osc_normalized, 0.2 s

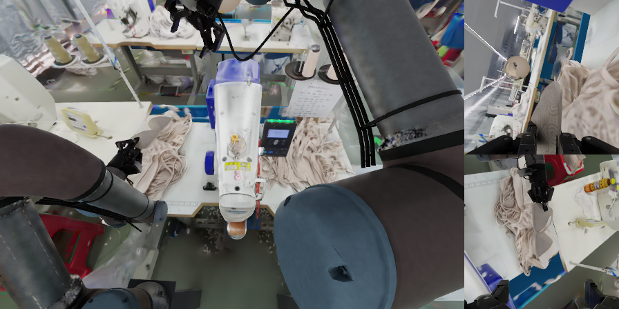R 611 151 533, 23 51 -83, 31 77 56, 88. L 548 434 180, 98 -4 -19, -19 -19 -96, 20. Camera 77 -1 754, 59 5 -81, 4 -100 -3

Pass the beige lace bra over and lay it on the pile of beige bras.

[0.000, 0.000, 0.000, 0.000, 0.000, 0.000, -1.00, 0.003, 0.000, 0.003, 0.000, 0.000, 0.000, 1.00]
